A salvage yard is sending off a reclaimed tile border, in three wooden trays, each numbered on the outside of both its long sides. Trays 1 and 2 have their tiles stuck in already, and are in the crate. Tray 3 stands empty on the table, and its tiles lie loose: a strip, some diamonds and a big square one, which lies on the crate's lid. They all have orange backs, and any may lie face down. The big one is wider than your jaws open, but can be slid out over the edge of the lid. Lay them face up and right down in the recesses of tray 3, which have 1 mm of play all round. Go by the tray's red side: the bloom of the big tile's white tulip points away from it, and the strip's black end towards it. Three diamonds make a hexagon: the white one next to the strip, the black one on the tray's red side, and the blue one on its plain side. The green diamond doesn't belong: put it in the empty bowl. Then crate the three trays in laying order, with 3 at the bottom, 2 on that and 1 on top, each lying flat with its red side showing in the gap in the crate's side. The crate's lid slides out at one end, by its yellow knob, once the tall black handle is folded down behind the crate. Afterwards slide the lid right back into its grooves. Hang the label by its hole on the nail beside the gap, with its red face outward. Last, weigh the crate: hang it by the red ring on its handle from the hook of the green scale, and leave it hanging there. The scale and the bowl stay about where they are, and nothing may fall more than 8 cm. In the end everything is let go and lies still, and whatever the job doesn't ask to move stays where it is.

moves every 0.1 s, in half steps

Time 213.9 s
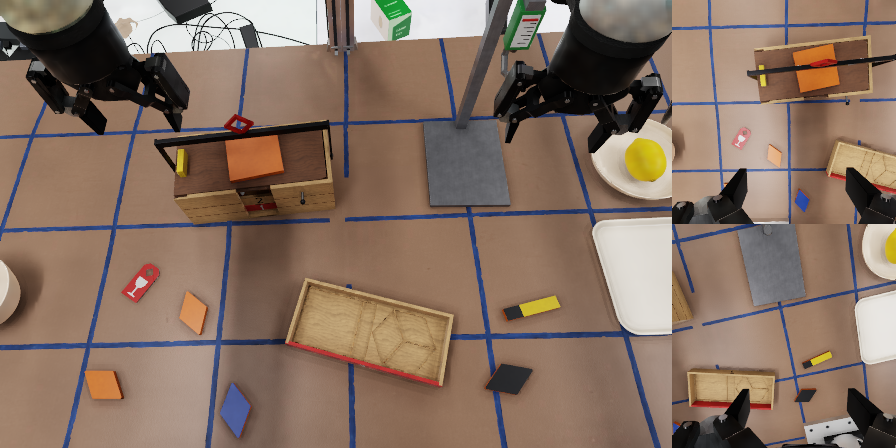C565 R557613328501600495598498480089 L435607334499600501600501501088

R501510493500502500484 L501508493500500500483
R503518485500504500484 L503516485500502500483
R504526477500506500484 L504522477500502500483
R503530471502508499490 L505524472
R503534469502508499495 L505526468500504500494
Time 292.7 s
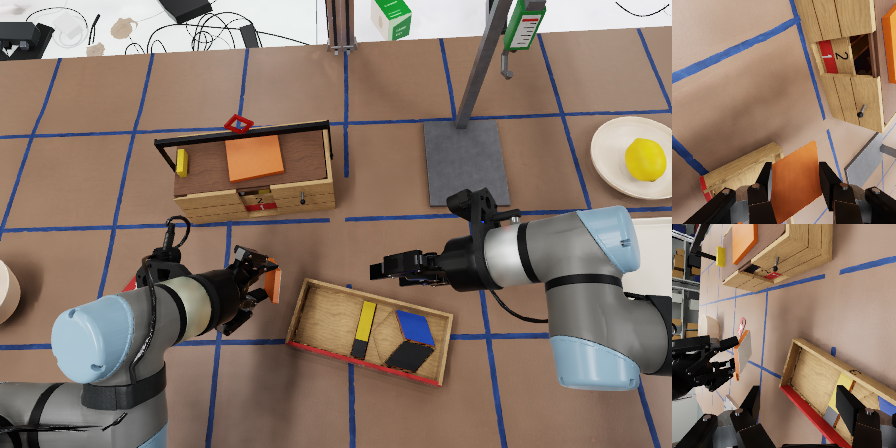C565 R509663305422562508562578510072 L464670307540580546531442575046

R509480513506492524500 L548482508502502467490
R508478514506492524500 L548482508502502467490
R509478513506492524500 L545482507502500467490
R509478516508490527500 L545482507502500467490
R510476518507490530500 L547482506502500467490
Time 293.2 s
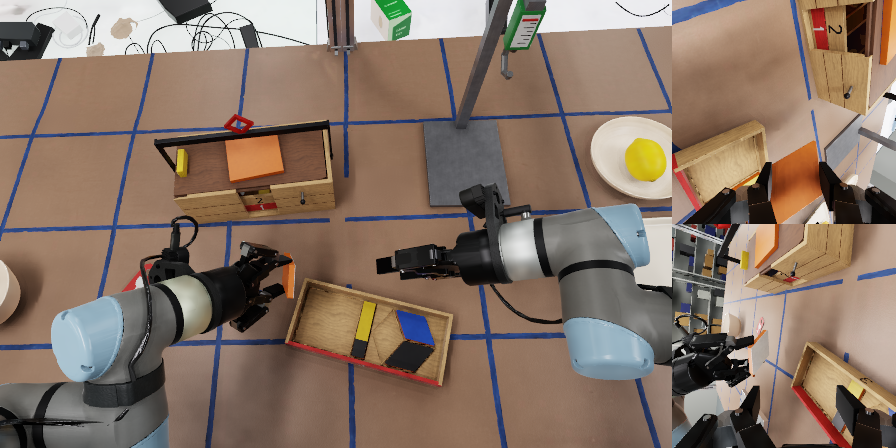C565 R510660306415552506552584514072 L471667309552572546522437574046

R510474518508490532500 L547482506502502467490
R511474519508490532500 L547482506502502467490
R508474519507490530500 L547482506502502467490
R505476518507490530500 L547482506502502467490
R502476517508490527500 L547482506502502467490
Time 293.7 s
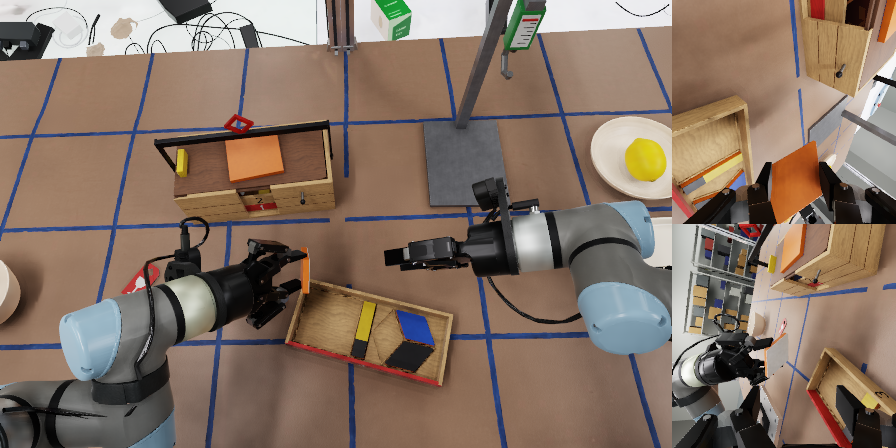C565 R511657309407536502536591521072 L479664310565560547510432573046

R501478515507492526500 L545482507502502467490
R502484512506494519500 L534488504503500476490
R499488510504496516500 L532488505501500477490
R496490509502496512500 L530488504502500478490
R495492507501498511500 L531488506502500478490
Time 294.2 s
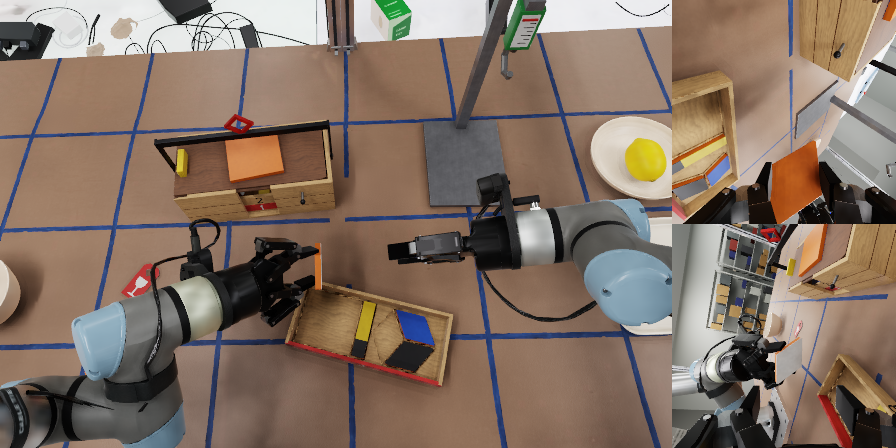C565 R511654310404526500526594524072 L484662311573550547501431572046

R493494508503498510500 L530488504502502478490
R492494507503498510500 L530488504502502478490
R491496505502498508500 L527488504501502481490
R493496504501498506500 L523492504501502486490
R490498503 L520492503501500486490
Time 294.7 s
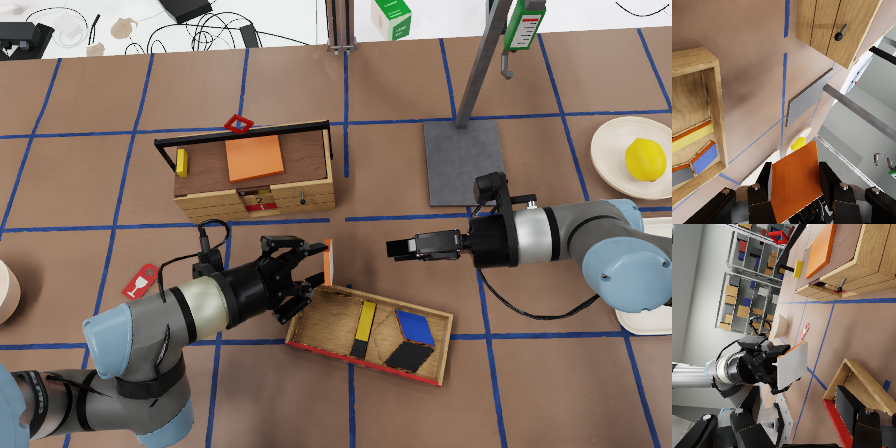C565 R510654311402522499521594526072 L488660311578542547494430572046

R488500502 L517494502500500488490
R485500501 L517494502500500488490
R485502501 L517494502500500488490
R485502501 L514494501501500490490
R486504499 L514496501501500490490
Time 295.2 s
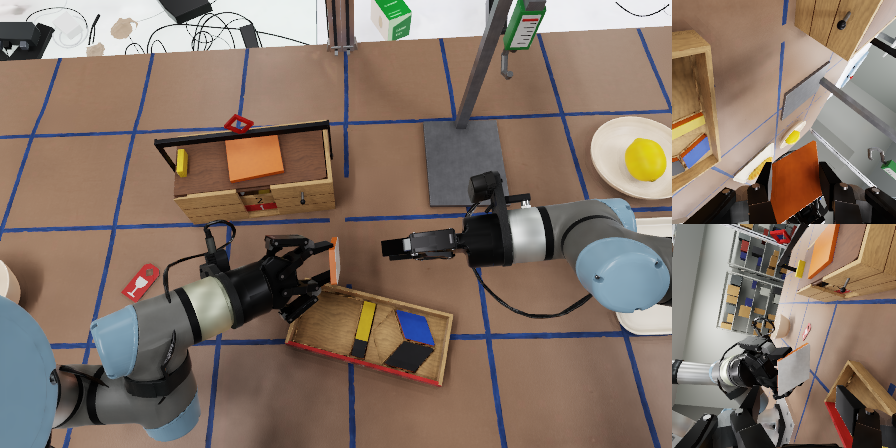C565 R508654311402521499520594526072 L491659312580537547490430571046

R486502499 L513496502500500491490
R488502500 L512496500501502493490
R488502500 L510496501501502493490
R490502499 L510496501501502493490
R490502499 L508498502501500493490
